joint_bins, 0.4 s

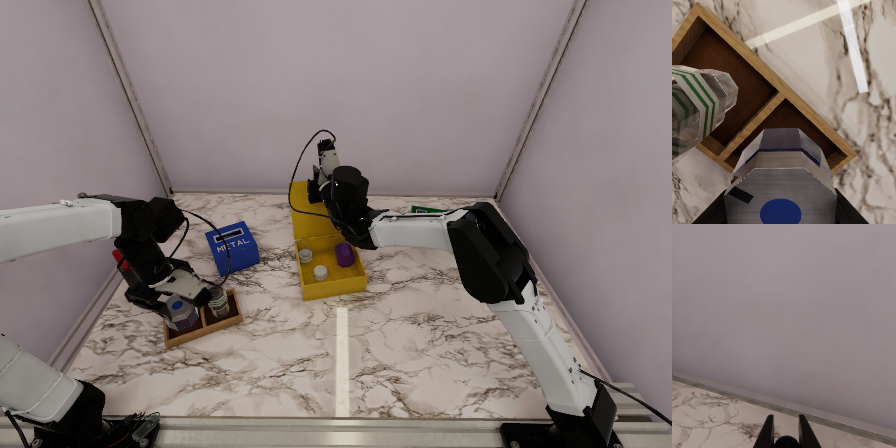R joints 46 140 109 35 24 -2, 533 41 234, 93 36 7, 36 -93 0, 15. L joints -13 87 57 -62 7 98, 233 328 74, -3 -13 -99, -94 34 -1, 58. Camera -163 4 643, 76 -1 -65, 0 -100 2

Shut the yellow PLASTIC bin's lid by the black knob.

141 93 71 144 140 131 1 128 128 128 128 128 128 46
